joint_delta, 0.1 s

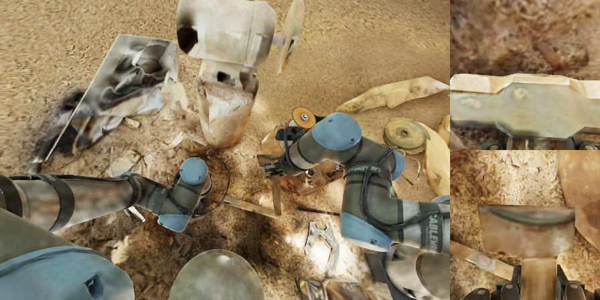R joints -26 -101 -120 -41 93 63, 335 -86 188, 3 13 -99, 1 -99 -13, 34. L joints -117 -120 -132 -19 87 -95, 322 163 8, -1 -3 -100, 92 -38 0, 52. Camera 166 129 796, 41 -8 -91, -9 -99 5

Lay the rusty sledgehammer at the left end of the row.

R500500500500500500467 L500500500500500500501
